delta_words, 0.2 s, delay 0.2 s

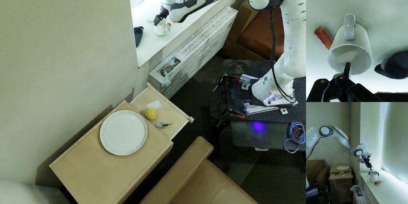R 46 891 1034, -26 94 23, -66 1 -75, 88. Camera 1266, 0 89 45, 100 0 0

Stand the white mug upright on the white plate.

R left 6 down 2 away 15 tipnear 1
